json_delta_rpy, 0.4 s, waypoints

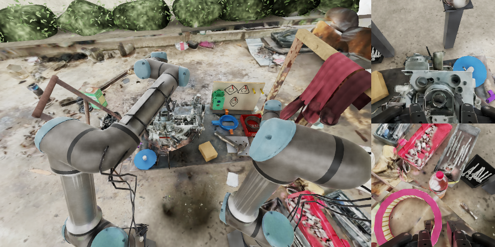R 421 -487 73, -20 -16 -97, -64 77 0, 27. L 551 103 274, -39 3 -92, 15 99 -3, 45. Camera -43 26 924, 63 -4 -77, -8 -100 -2

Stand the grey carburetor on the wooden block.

{"right": {"position": {"x": 0.2, "y": 0.0, "z": 0.3}}, "left": {"position": {"x": 20.0, "y": -7.9, "z": 46.0}, "rotation": {"roll": -0.1, "pitch": -0.2, "yaw": 0.2}, "grip": 0.05}}
